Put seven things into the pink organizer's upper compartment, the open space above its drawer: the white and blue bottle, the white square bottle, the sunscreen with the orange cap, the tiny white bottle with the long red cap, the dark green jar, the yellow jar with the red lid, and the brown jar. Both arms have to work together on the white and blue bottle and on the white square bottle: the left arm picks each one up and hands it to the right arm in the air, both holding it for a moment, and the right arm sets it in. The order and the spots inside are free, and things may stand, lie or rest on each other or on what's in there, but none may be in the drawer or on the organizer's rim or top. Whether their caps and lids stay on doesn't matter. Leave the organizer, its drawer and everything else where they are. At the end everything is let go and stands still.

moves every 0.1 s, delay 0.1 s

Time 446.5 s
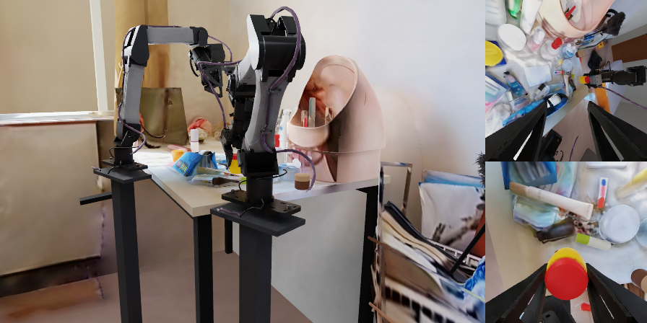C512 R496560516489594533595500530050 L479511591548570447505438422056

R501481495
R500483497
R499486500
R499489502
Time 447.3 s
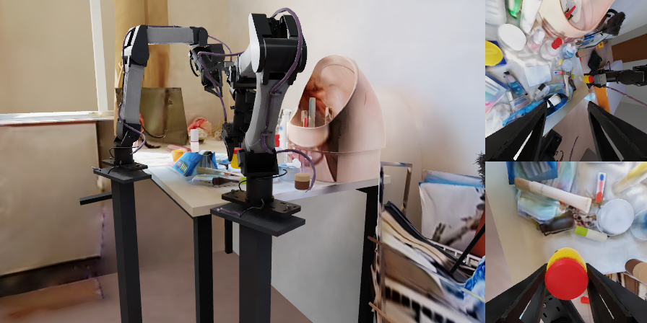C512 R496557513490595530595500530050 L479511591548570447505438422056

R499490506503499501490
R499491506
R499491506
R498491506
R498491506
R498491506
R499491506
R501479507502502501490
R503468508502506501490
R509453511501511501490
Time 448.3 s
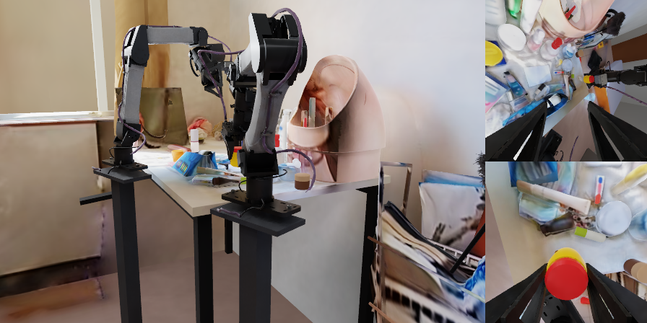C512 R496553515490594532595500530050 L479511591548570447505438422056

R515448511499516501490
R521454510497519501490
R525462509495519501490
R530473509494519501490
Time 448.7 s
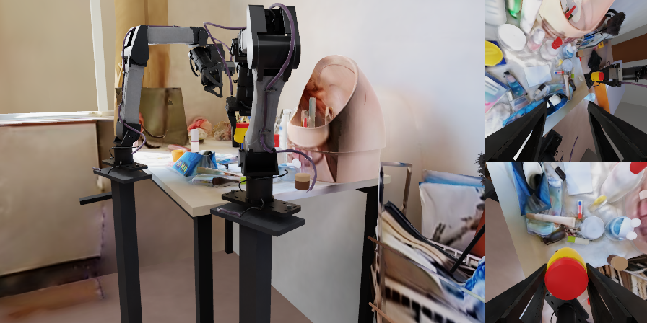C512 R501536521493593536599502514050 L479511591548570447505438422056

R532478512494518500490
R534484515496517500490
R534487518497516501490
R537491520498516501490
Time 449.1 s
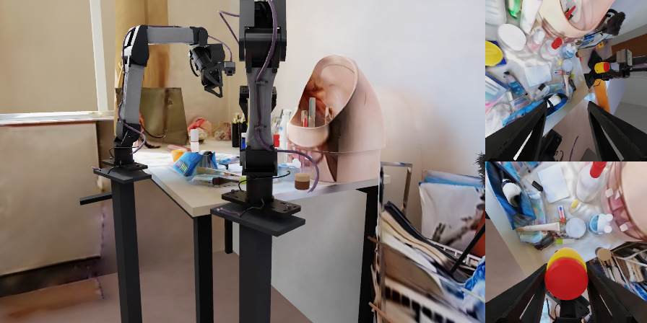C512 R510531525499595533600502497050 L479511591548570447505438422056

R537493523498515501490
R536494524499514500490
R536493525499514500490
R537493525500514500490
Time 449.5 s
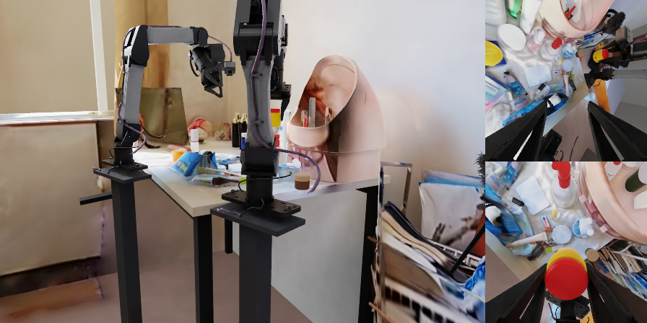C512 R522530532504596529598502480050 L479511591548570447505438422056

R538493526500515500490
R539494525500517500490
R539494525499518500490
R539494523499521501490
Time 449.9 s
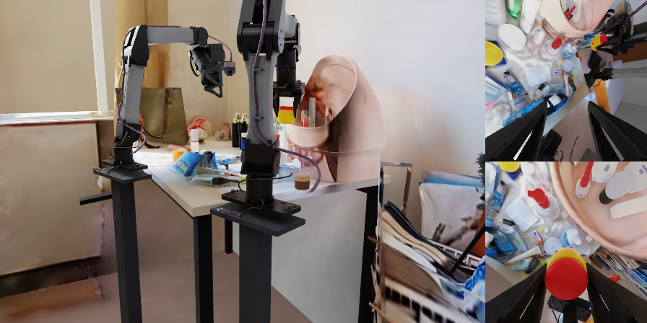C512 R535528541508596528593503463050 L479511591548570447505438422056

R539495522498523501490
R535496518497526501490
R531498514497528501490
R528499510496529501490
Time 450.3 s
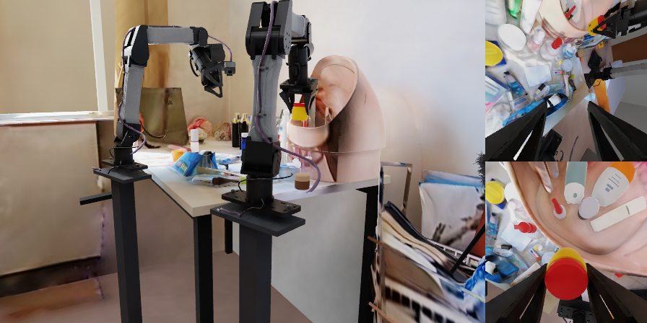C512 R545527549513596525584503446050 L479511591548570447505438422056

R527499508496530501490
R526501506496529501490
R524503505496528501490
R519518500496522501490
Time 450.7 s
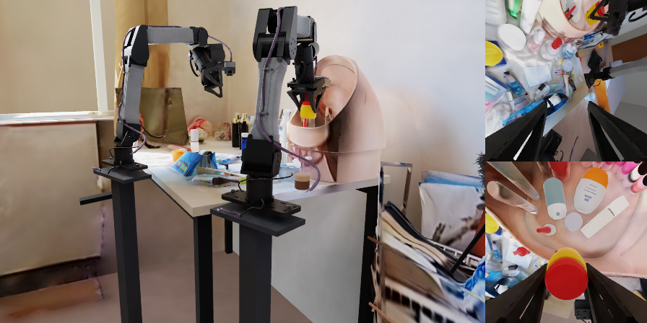C512 R553526554518597519565503424050 L479511591548570447505438422056

R514531499496517500490
R510541496497511500490
R508541499498507499490
R509531502501504498490
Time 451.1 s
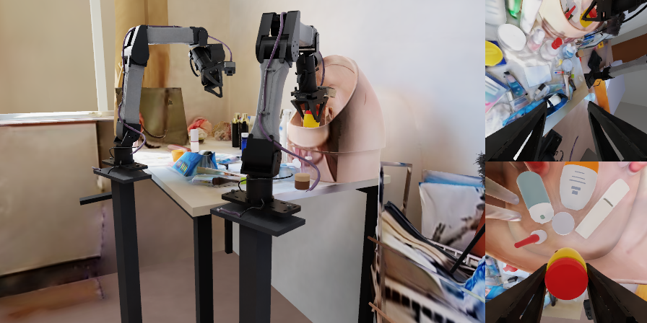C512 R554537552517598510555499417050 L479511591548570447505438422056

R510520505503503496490
R510515505503502496490
R509512503503502497490
R508509502502502497490
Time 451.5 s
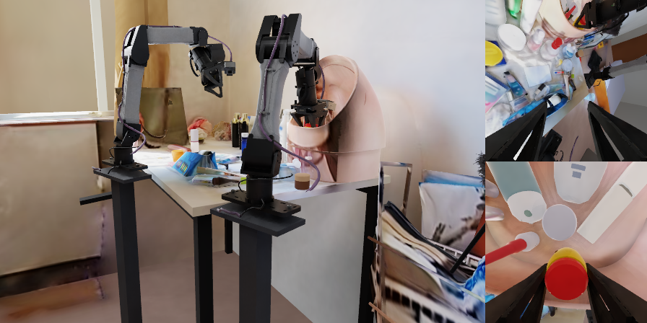C512 R555544553518598511554500416050 L479511591548570447505438422056

R506507501502502497490
R504507499
R503508497
R502509495
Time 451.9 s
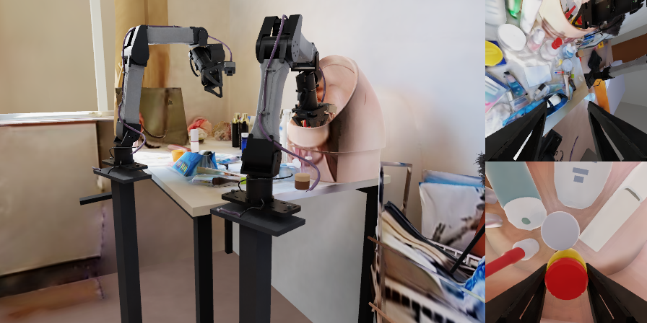C512 R556547554520597514554501416050 L479511591548570447505438422056

R501508494
R500506493
R499504492497500501490
R499503492497500501490
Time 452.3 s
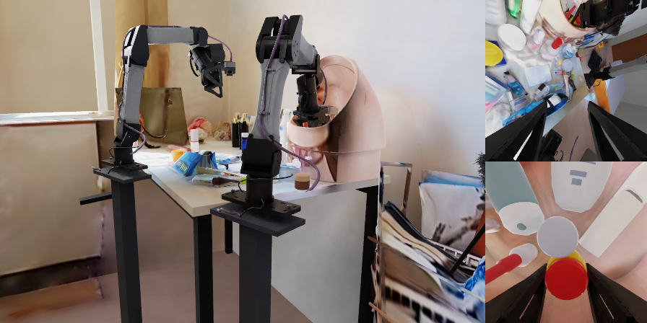C512 R557548555521597515552502415050 L479511591548570447505438422056

R499503492497500501490
R498503492497500501490
R498503492497500501490
R498503492497500501490
R499503492497500501490
R498503492497500501490
R498503492497500501490
R498503493497500501490
R498503492497500501490
R498503492497500501490
R499501496497500501514
R499499499497500501510
R499499499497500501508
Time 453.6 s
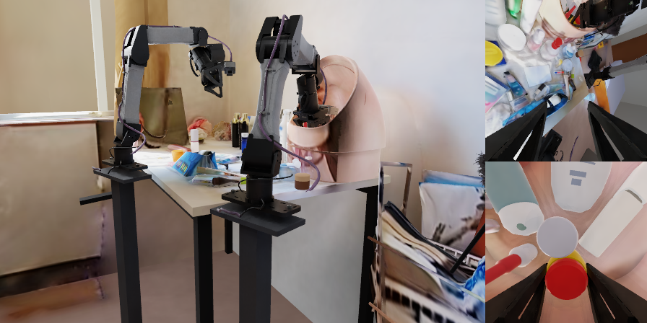C512 R557548555521597515552501415061 L479511591548570447505438422056

R499500499497500501500
R499491500
R497481500
R495468498
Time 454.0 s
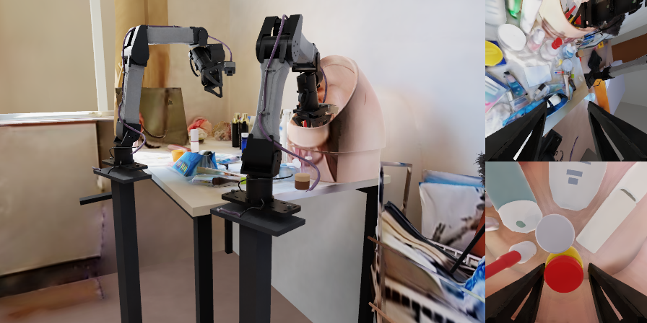C512 R557546554521597513552501415060 L479511591548570447505438422056

R490462494
R484461486
R480459480
R479470470499498499500
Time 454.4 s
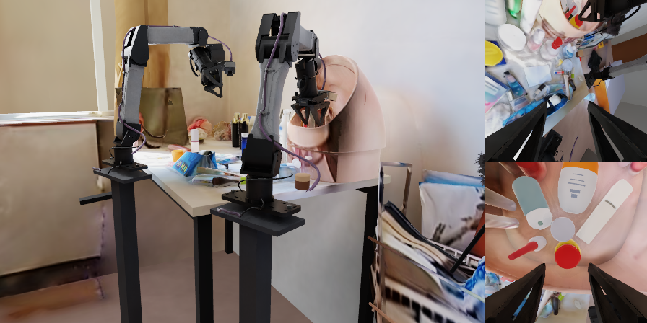C512 R554534553520597513553500415060 L479511591548570447505438422056

R479479464501496497500
R481497460502495495500
R485510463503493494500
R490518471505492493506
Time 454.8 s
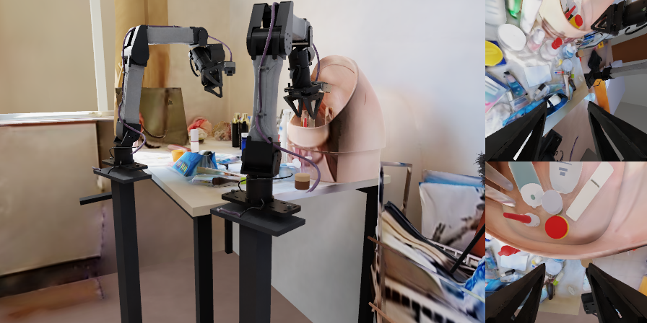C512 R547530541521597514555501416060 L479511591548570447505438422056

R493518476506491492506
R495516479508491491506
R496514479509491491500
R496515479508491491500
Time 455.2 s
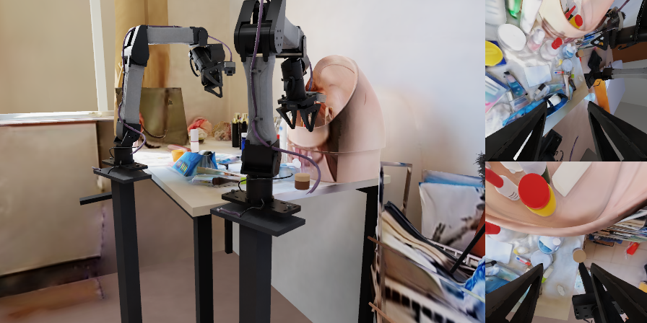C512 R542538528523595519561501421067 L479511591548570447505438422056

R496515479508491491500
R495516478507491491500
R495516477507491492500
R495516476507491492507
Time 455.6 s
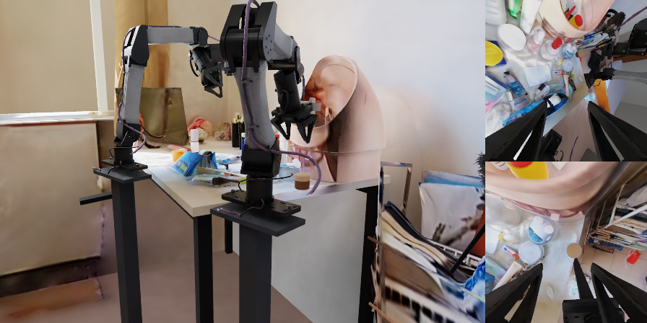C512 R538545518526593526568502426068 L479511591548570447505438422056

R496515478506491492507
R498511487505493494500
R500512494504493495500
R503513498504494496500
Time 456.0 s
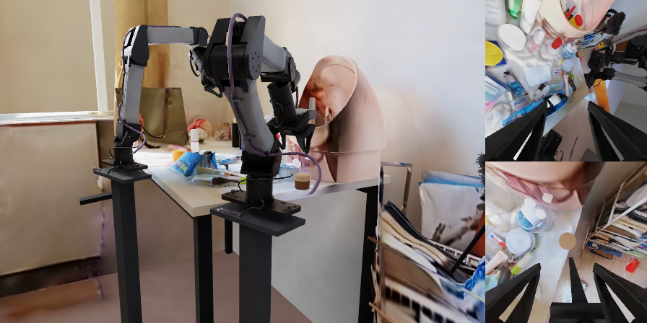C512 R536550509530589533573501431075 L479511591548570447505438422056

R502515498504494496500
R502513499504494496500
R502506504505495496500
R504504507504496497500
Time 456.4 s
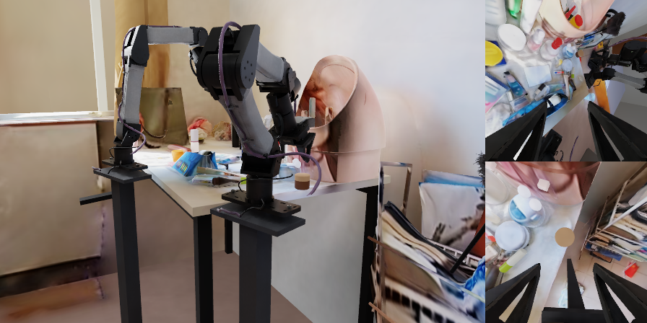C512 R536555506531588536576500435075 L479511591548570447505438422056

R505504509504497498500
R506506509503497498500
R506508509503497498500
R505508509503497498500
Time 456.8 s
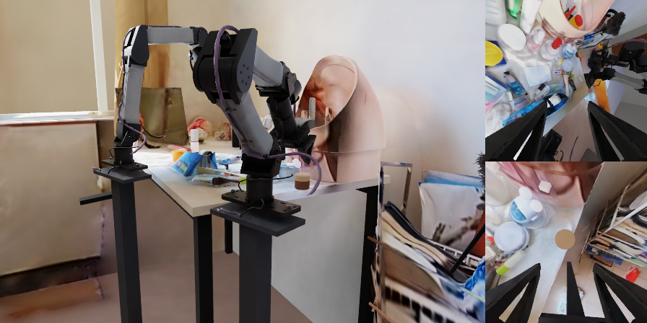C512 R536557507532587539577500436075 L479511591548570447505438422056

R505505509503498498500
R504502508503498498500
R504499507503498499500
R503499506
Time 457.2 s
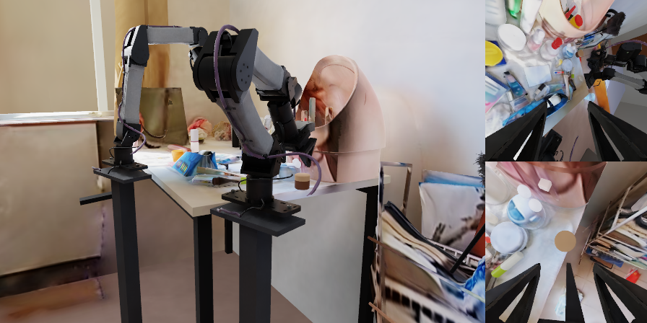C512 R537558508532586540578500437075 L479511591548570447505438422056

R503500505
R502500505
R502500505
R502500504
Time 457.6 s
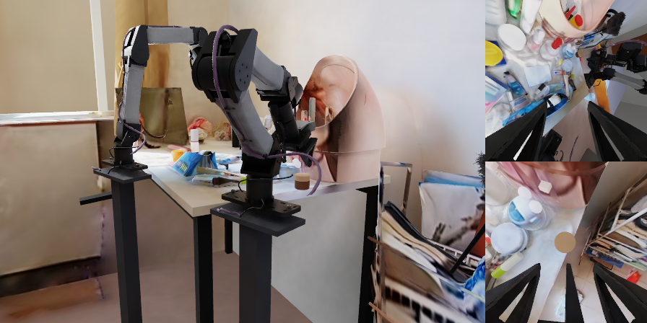C512 R537558508532586541578500438075 L479511591548570447505438422056

R502500504
R502500504
R502500504
R502500504
R502500504
R501501502
R501500501
hold
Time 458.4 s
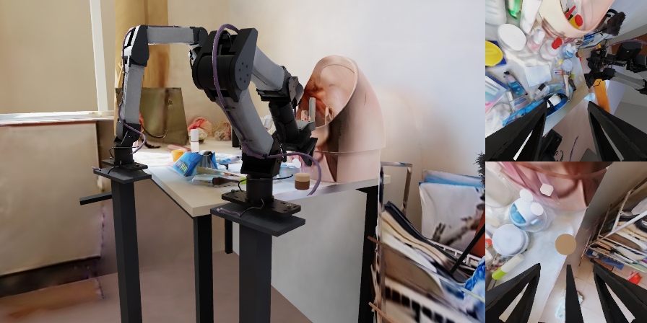C512 R538558509532585541579501438075 L479511591548570447505438422056

hold
hold
hold
R507505514504500498500
R514509526507500496500
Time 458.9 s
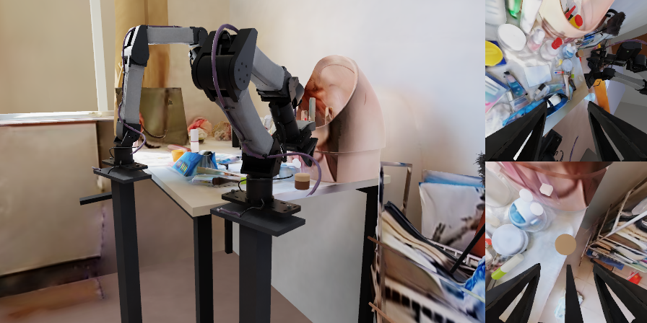C512 R538558509532585542579501438075 L479511591548570447505438422056

R514509525507500496500
R514511524507500496500
R515513523507500496500
R514518520505500497500
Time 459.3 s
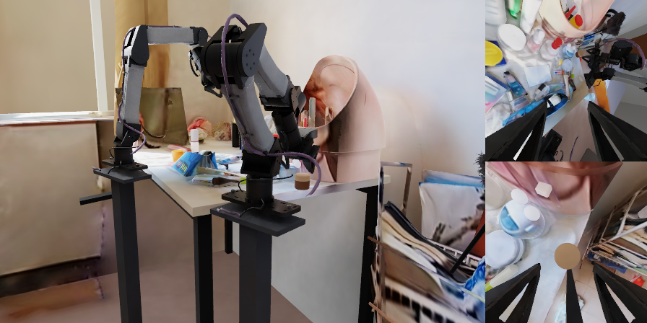C512 R541565515533583544579501438075 L479511591548570447505438422056

R513522517503500498500
R509520512501500499500
R507515509501500499500
R506505508502500499460
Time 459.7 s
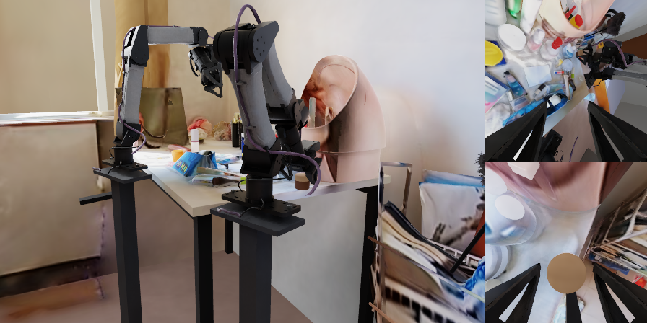C512 R543574517532585541578500438075 L479511591548570447505438422056

R505501506502500499460
R503498504502500499473
R501498503501500499485
R501498502501500499485
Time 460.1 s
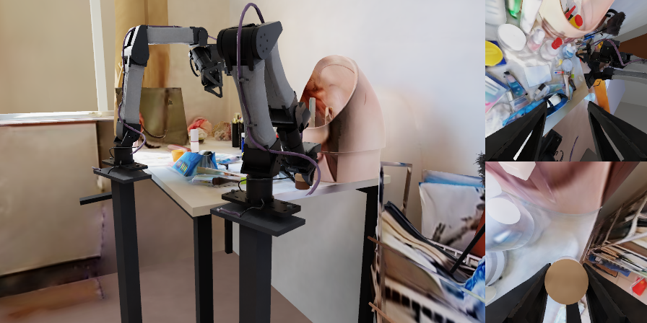C512 R544575518532585542578500438044 L479511591548570447505438422056

R501498502501500499485
R499488501
R498477499
R495467495
R494460494
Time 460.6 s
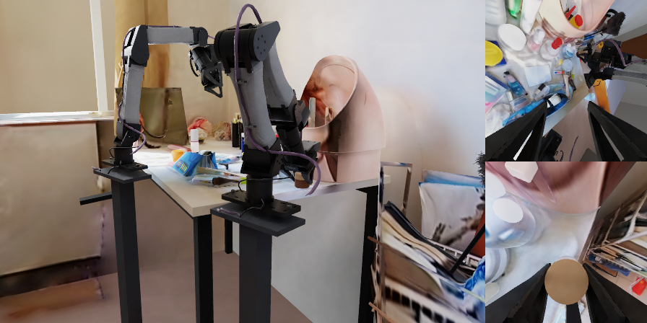C512 R543571517533584543578501438044 L479511591548570447505438422056

R492463492
R490469489
R489477488496500502490
R490480489496500502490
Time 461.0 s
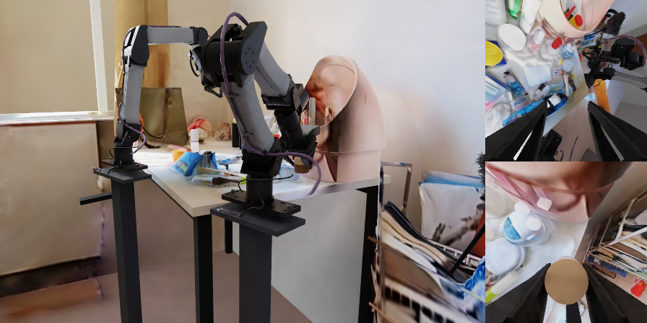C512 R542561515533583544579501439044 L479511591548570447505438422056

R493483492
R495484494
R497487497
R499489499
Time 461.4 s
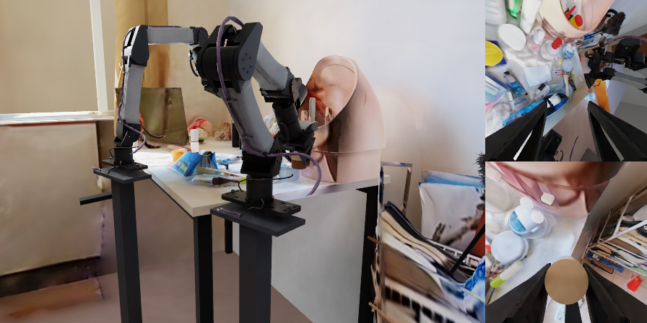C512 R540559513532585542579501439044 L479511591548570447505438422056

R500490501
R501489502
R502489503502502499490
R502488504503502499490
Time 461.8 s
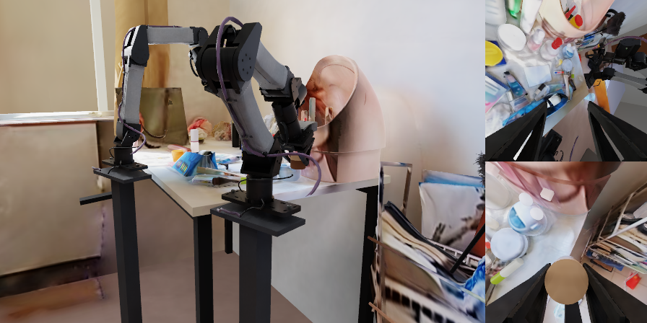C512 R539559512531586541579500439044 L479511591548570447505438422056

R502488504503502498490
R502488504503502498490
R502489504502501498490
R502489504
R502490504
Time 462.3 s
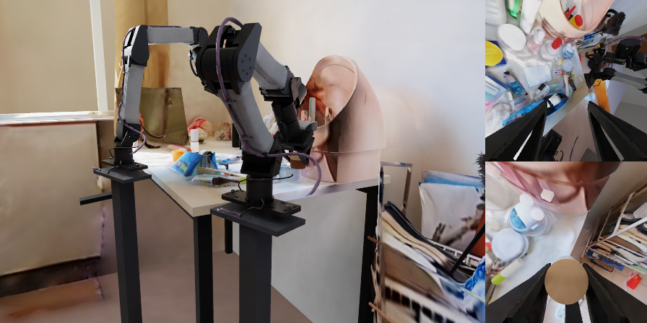C512 R539559512531586541579501439044 L479511591548570447505438422056

R502490504
R502490504
R503478505502502499490
R503465507502503499490
R504448510502504499490
R503441510500504499490
R503447512498505500490
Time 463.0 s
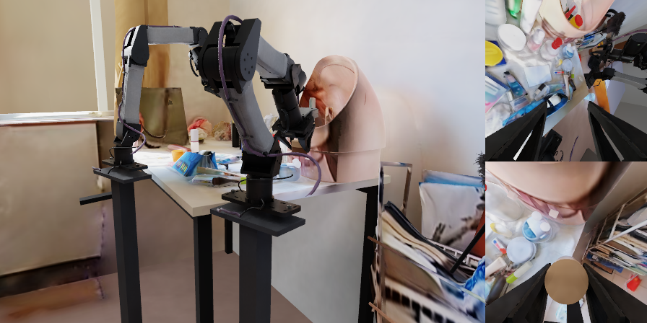C512 R541547515533584544579501438044 L479511591548570447505438422056

R503456514497506501490
R504471519496507502490
R506478524496507502490
R508484531497508501490
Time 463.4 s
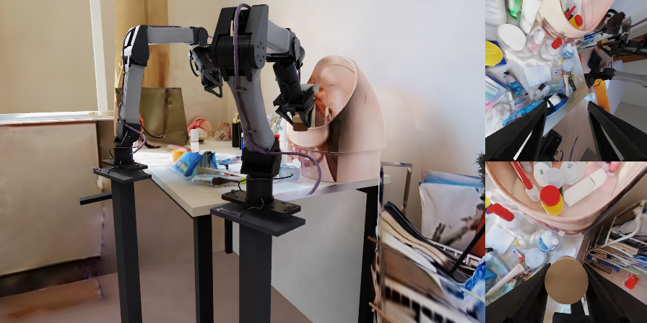C512 R542533523534584542577501436044 L479511591548570447505438422056

R510486535498508500490
R512488538499508500490
R515489538500507500490
R519489537501507499490
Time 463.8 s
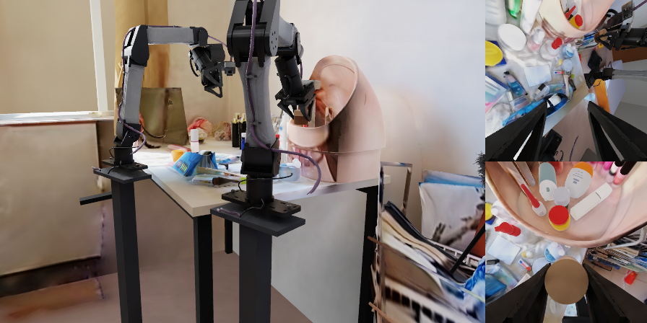C512 R545530536534586538574500433044 L479511591548570447505438422056

R522490536501506499490
R527491534501504499490
R531491533501504498490
R534493530501503498490
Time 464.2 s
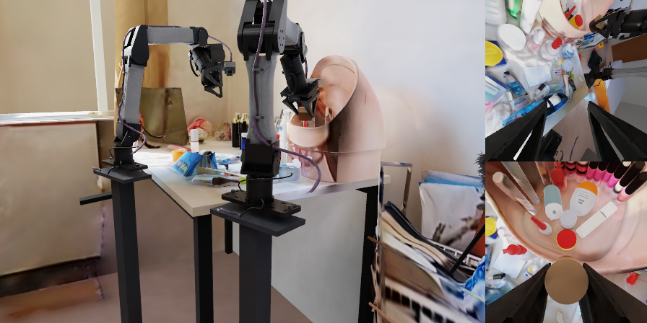C512 R552528549535586536571500429044 L479511591548570447505438422056

R535493530
R532500528
R527506525
R520509519
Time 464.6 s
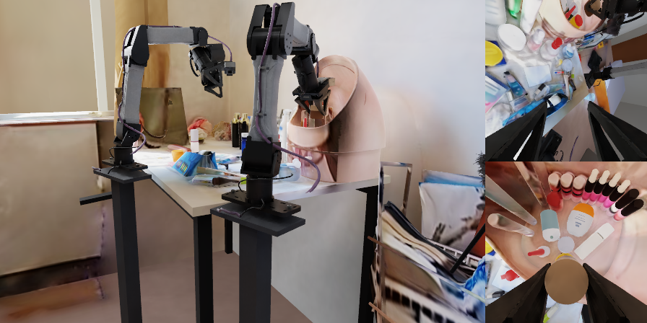C512 R562529558537586535569500428044 L479511591548570447505438422056

R514510515
R511508513
R509507511503499499490
R508508509
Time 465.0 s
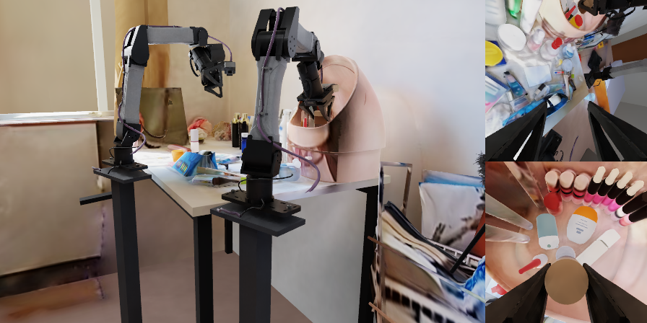C512 R564533561536587534570499428044 L479511591548570447505438422056

R507510506
R505514504
R504516503
R504516502
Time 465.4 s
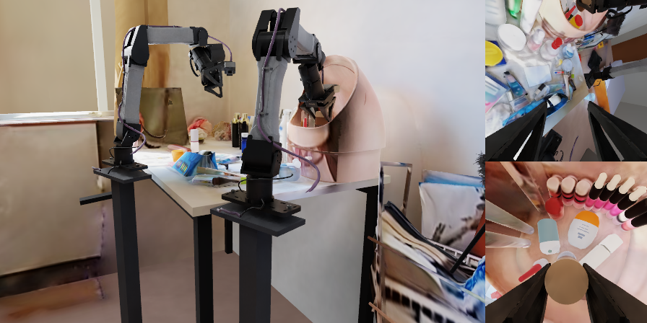C512 R566534562537585536570500428044 L479511591548570447505438422056

R504515502
R504511502
R503508502
R503506502
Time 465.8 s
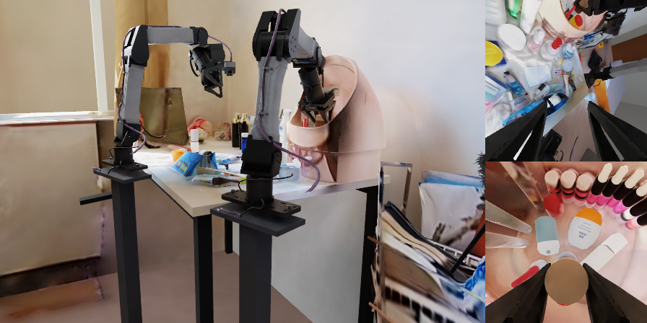C512 R566536563537586536570500428044 L479511591548570447505438422056

R503506501
R503507501
R502507501
R503507501
R502507500
R502507500
R502507500
R502507500
R502507500
R502506500
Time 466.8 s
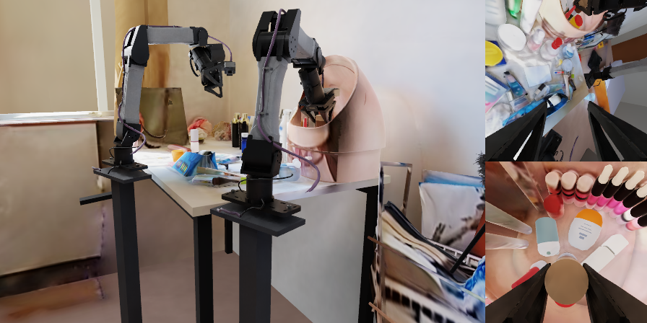C512 R566537563537585537570500428044 L479511591548570447505438422056

R502504500
R501503500
R500502500
R500502500
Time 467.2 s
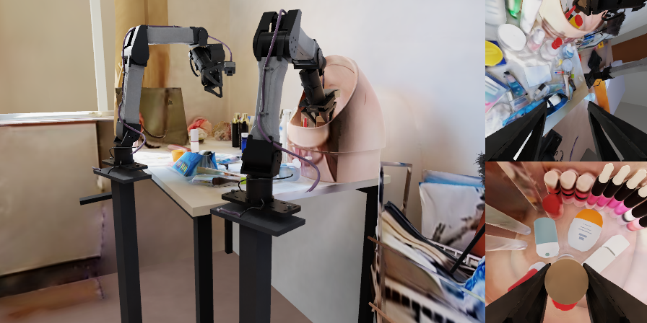C512 R567537563537585537570501428044 L479511591548570447505438422056

R500503499
R500502499
R500502499
R500502499
R500502499
R500503499
R500502499
R500501499499500500514
R500499500499500500514
R500499499499500500512
hold
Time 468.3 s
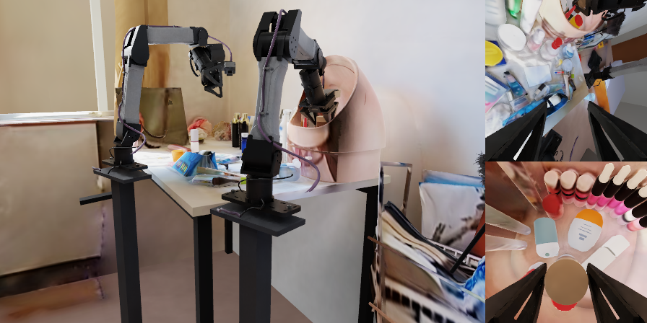C512 R567538563537585537570500429057 L479511591548570447505438422056

R495488496
R491478492
R483469484500502500500
R477461477501504499500
R470460470503507497500
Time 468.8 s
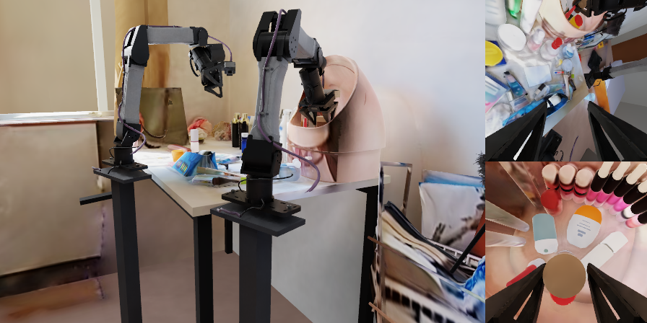C512 R565536561536587534570500428057 L479511591548570447505438422056

R465465467503510496500
R461478465502512496500
R461488466500514497500
R461491469500516497500
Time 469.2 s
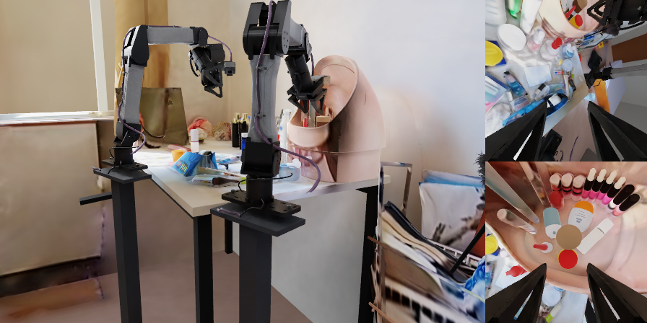C512 R552527553541584536565500424057 L479511591548570447505438422056

R464490473501516497500
R476489477502514496500
R481490478501514496500
R484490480501513496500
